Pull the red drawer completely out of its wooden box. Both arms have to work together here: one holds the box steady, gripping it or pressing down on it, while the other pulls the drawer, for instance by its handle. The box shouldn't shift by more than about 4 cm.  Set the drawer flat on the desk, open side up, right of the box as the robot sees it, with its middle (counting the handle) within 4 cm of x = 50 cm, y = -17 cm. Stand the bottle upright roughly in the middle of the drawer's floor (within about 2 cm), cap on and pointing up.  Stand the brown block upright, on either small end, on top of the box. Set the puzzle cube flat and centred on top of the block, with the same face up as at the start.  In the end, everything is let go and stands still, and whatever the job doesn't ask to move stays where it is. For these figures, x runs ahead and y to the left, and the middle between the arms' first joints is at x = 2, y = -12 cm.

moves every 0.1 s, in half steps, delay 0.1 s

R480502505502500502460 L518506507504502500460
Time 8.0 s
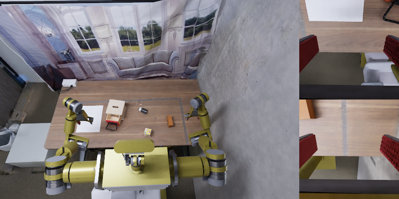C558 R596816396501600502600499503084e608787351 L382817385502600501600498505085e373788339

R463500516506500506460 L537514512506504500460
R427504527510498510460 L571524523512506499460
R398508533511496515460e472506501 L599534533518510499480
R382510536513494517465e468508498 L612540535518512499500
R380510538513496517478 L618540536520512499506
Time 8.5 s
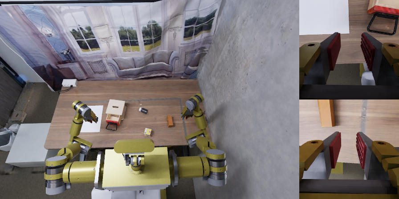C558 R578818401492599508600508506014e603789350 L398821392502599514600498499032e378792337

R376510540513496519500 L620540538520512499500
R374510540513494519500 L620542536520512499500
R376510538513494519500 L615540534520512501500
R376510538515496517500 L609538531518512501500
R376510538513496517500 L577528522512508501500
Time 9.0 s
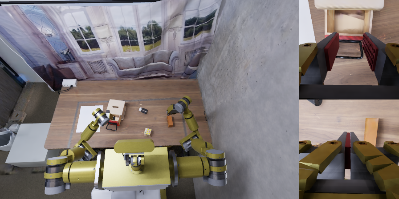C558 R541822412473594520596525514000e591792348 L432831405505593535599500486034e388797333

R374512538513496519500 L549522512506504500500
R376510538513496519500e482502497 L524514503
R376510536513494517500e490498502 L506508496
R382512538513494517500 L500506496
R378510538513496517500 L500506496e488500499
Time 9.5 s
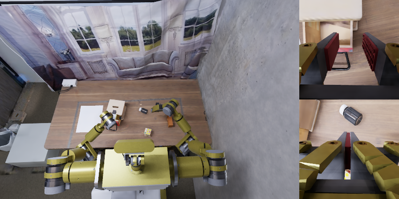C558 R510826420458586528590538521000e584794346 L439833407506592538599501484034e391798332

R378510538513496517500 L500506496e488500501
R376508538513494519500e489484516 L498504498
R376510538513496519500e495478524
R384512542515496515500
R378510540513494517500
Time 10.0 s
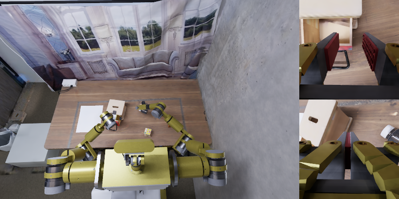C558 R473831431441573536581550530000e575790348 L439834406506593537599500485034e391798332

R376506540513496519500e457466522
R384506536513496517500e459458528
R394508535513494513500
R423500526510496510500
R451496518506498508500
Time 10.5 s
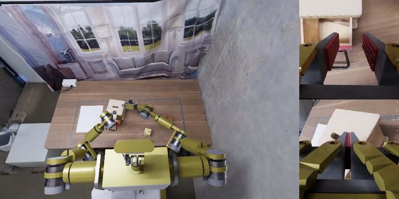C558 R446834438431560540572557539000e564783351 L439834406506593537599500485034e391798332

R477494513e497474520
R498494508
R504494508
R502494508
R502494506
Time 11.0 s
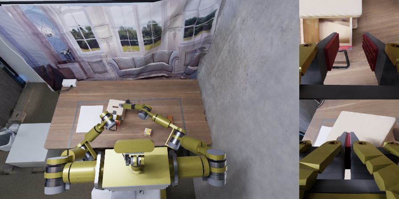C558 R442834440429558540570559540000e561779353 L439834406506593537599500485034e391798332

R502492506
R500494504
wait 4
R500510502 L502516506
R500518502 L503532512
R502526502 L501554520
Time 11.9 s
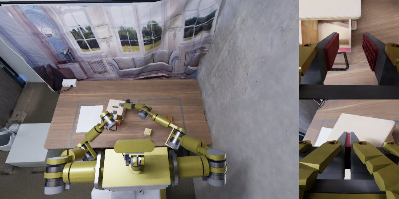C558 R442834441429557541570558540000e561778354 L440835408506592538599500485034e390798332

R500530504 L503570526
R500524502e500488508 L501564522
R502516500 L501550516
R502514500 L500528510
R502512498 L498514504
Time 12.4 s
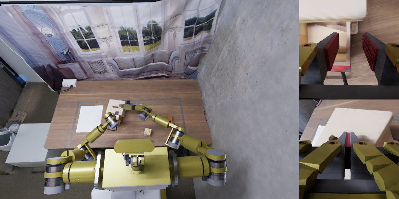C558 R442840441429557541570559540000e560777354 L441850413506593538599500485034e389800330

R504510496 L500506502502500500466
R506512496 L500502500502500500466
R504508498 L500502498500500500477
R502504498 L498500500
R502504498
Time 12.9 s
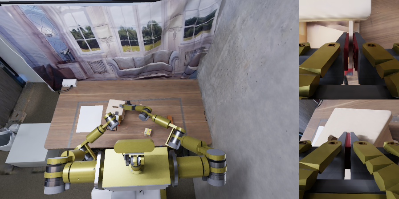C558 R442840441428556541569559541000e561778354 L440851414506592538599500485005e388800329

R502504498
hold
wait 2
L500498500498500500496
L500496498
L499496486496498500496
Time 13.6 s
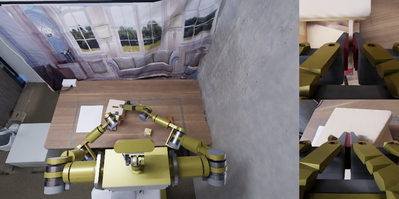C558 R442840441428556541569559541000e561778354 L440851413506592538599500485005e388800329

L497496474492496502496
L496496454
L493498436
L491500430
L491502432
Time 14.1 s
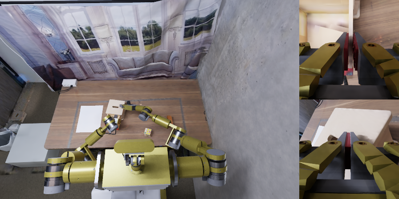C558 R442840441428556541569559541000e561778354 L438850401505594535599500487005e388803324

L494502452
L497502472
L499502486e511510482
Le513506489
hold
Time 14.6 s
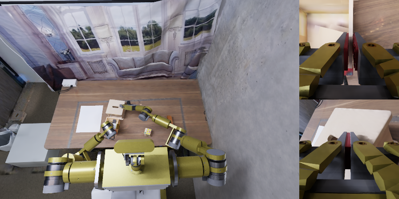C558 R442840441428556541569559541000e561778354 L437850393504594535599500486005e387806318

hold
hold
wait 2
R500492500
R500482502
R506470502494506500540
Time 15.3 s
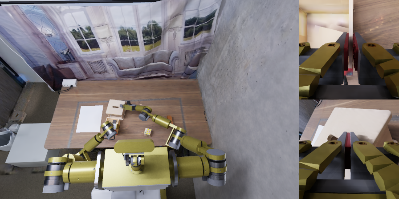C558 R442840441429557540570559540000e562779354 L438851393505594534599500486005e387807318

R510458502490512504540
R534474500473528511540
R560498497457544518540
R580516496447556521533e537544476
R592526494439564525523e537538480
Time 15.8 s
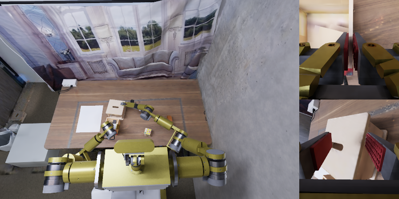C558 R454836441436563544568573495063e566785350 L438851393505594534599500486005e387807318

R598530495439564523509
R596530493437564525500
R594528493437566525500
R594528495437566525500e528510499
R592526492437566527500e538502510
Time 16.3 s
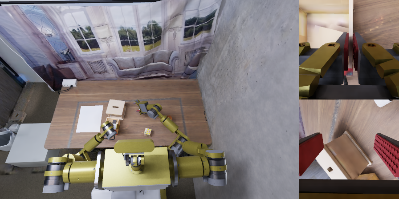C558 R478844439445574539530561426071e570792344 L438851393505594534599500486005e387807318

R600528497437564523500
R592526496439562523500
R586524496441562523500
R564518495457546518500e541496516
R546512498471532513500e551496518
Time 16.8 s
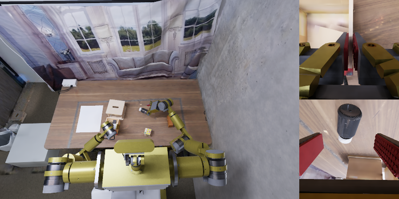C558 R501850437448581525469509405071e576792345 L438851393505594534599500486005e387807318

R530510501486514503500
R508500502
hold
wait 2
R490514504
R482528507
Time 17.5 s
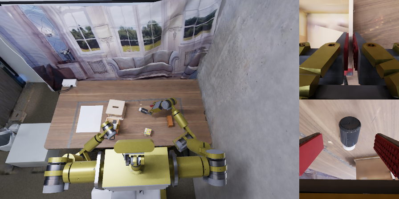C558 R506852437447582523459499409071e581791348 L438851393505594534599500486005e387807318

R470548509500502500500
R459560514e493480520
R465552510e499474526
R481540511
R486522505
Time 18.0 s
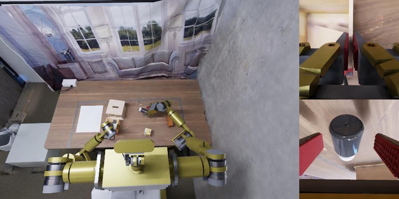C558 R498865441448582524458500409071e579787352 L438851393505594534599500486005e387807318

R490508502
R498504502500500500461e512492511
R500500500500500500461e514494509
R504500502500500500470
R500500500500500500488
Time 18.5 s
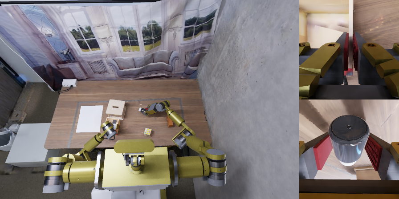C558 R496866441447582523459499409045e579785354 L438851393505594534599500486005e387807318

R500500500500500500489
R500500500500500500489
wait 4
R500488500 L512488493
R500478500 L527476485500502500496
R508454496504502506490 L559454473500508498496
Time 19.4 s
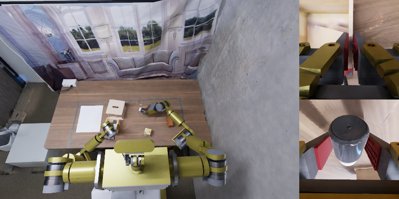C558 R496864440447582523459499409044e582788351 L440849391504594534599500486005e391806319

R518434493505502512490 L582436464500510498496
R547424486513504527490e596556451 L601438473502522498496e579484522
R565410483520506537490e618570422 L611448481502534500496e573478528
R583414472522506541490 L614478507500554498496
R585408472524508547490 L614504536502574498496
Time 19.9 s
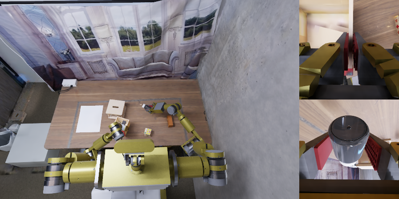C558 R507841437428560536456500410044e600798338 L467836385516594531590499457005e405801327

R587414472522510547490 L604528553502578500496
R583418474520508545490 L601540561502580500496
R563438481514506533490e529518429 L601536559502570498496
R545460488509506522490e506514450 L606530553502562498496
R518478493505502512490 L590528538500548500496
